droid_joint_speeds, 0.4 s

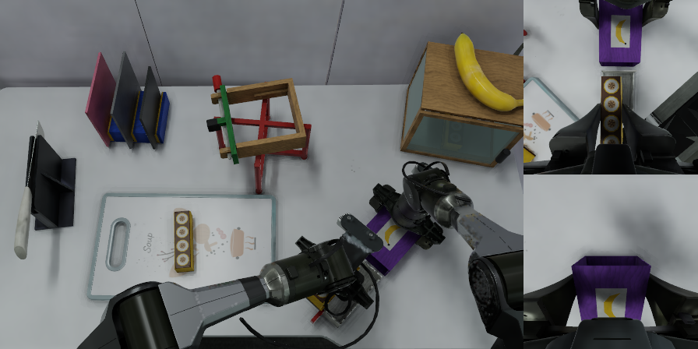R joints 12 112 -60 -7 40 59, 337 -253 28, 6 -4 -100, -68 -74 -1, 90. L joints -65 120 -93 9 54 -26, 215 -114 102, 18 -17 -97, -68 -73 0, 33. Camera 5 4 999, 41 2 -91, 2 -100 -2

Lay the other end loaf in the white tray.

[0.00, 0.00, 0.00, 0.00, 0.00, 0.00, 0.20, 0.00, 0.12, 0.03, 0.04, -0.16, -0.04, 0.69]
